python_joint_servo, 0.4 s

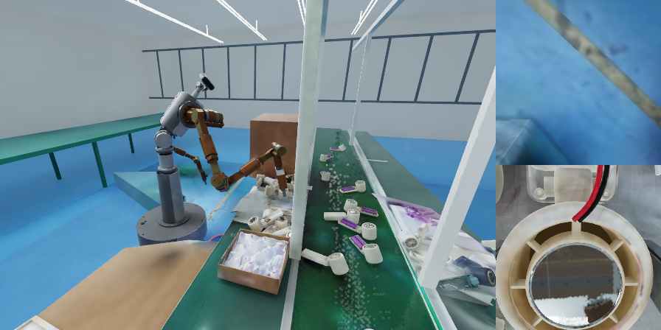R joints 120 -48 -42 -103 44 107 18, 594 -696 44, 24 -3 -97, -43 -90 -8, 56. L joints 72 97 -94 -82 8 46 -17, 383 466 -339, 22 0 -98, 3 -100 0, 84. Base. Head -52 62. Camera -53 -1624 614, 39 86 -34, 91 -41 0
right.servo_j([2.102, -0.840, -0.733, -1.802, 0.773, 1.875, 0.312])
right.gripper.move(0.056)
left.servo_j([1.250, 1.701, -1.648, -1.436, 0.148, 0.806, -0.296])
left.gripper.move(0.084)
base.move(0.000, 0.000, 0.000)
head.move(-0.908, 1.082)

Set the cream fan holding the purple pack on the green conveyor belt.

right.servo_j([2.083, -0.832, -0.704, -1.798, 0.788, 1.887, 0.297])
right.gripper.move(0.016)
base.move(0.000, 0.000, 0.001)
head.move(-0.907, 1.080)
